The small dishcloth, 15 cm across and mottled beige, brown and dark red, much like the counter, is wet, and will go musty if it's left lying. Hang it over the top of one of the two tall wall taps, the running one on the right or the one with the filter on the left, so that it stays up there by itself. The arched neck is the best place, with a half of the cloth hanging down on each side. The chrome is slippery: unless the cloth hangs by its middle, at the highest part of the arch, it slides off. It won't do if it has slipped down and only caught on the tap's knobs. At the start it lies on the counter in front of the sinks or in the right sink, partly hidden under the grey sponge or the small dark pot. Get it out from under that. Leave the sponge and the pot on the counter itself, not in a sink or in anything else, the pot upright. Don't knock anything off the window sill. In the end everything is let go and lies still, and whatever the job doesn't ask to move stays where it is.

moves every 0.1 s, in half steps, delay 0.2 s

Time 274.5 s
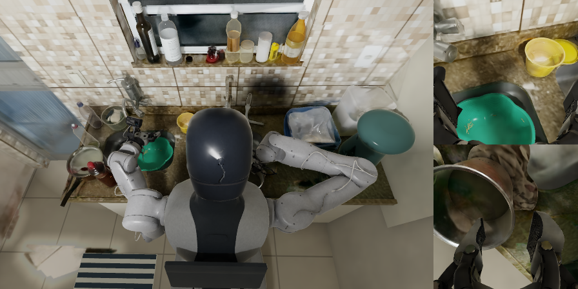C560 R540756359491599506554500584053e618692327 L413733413530527592595496470121e423758295

R499530496498500500460
R501512496498500500460
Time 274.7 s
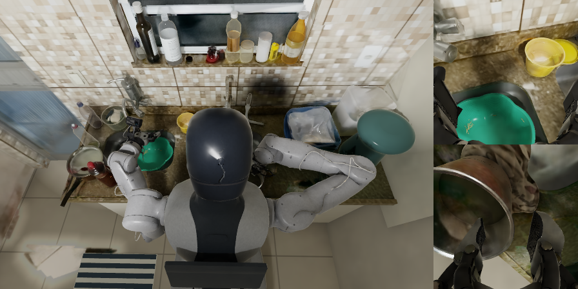C560 R541760359493600507554498584053e617692328 L413733413530527592595496470121e423758295

R500502500500500500461e500490500
R500500500500500500480e500490502
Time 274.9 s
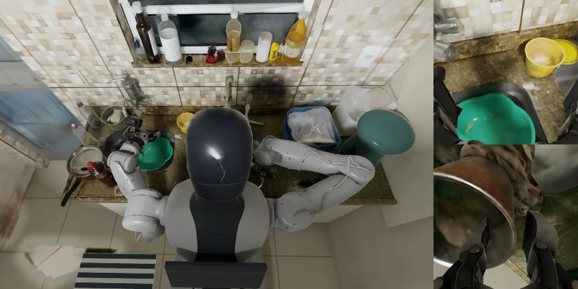C560 R541762359493600506554499584030e617693328 L413733413530527592595496470121e423758295

R500500500500500500495
hold
